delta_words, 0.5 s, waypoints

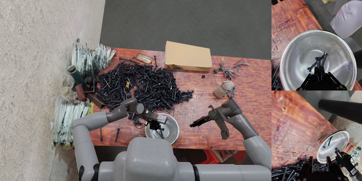R 352 1044 290, -51 86 -7, -70 -46 -54, 38. L 142 1117 287, 57 77 -29, -45 0 -90, 8. Camera 1217, -1 89 45, 100 1 0

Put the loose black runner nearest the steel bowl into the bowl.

R right 0 open 1 L right 26 down 36 away 3 tipaway 0 close 7
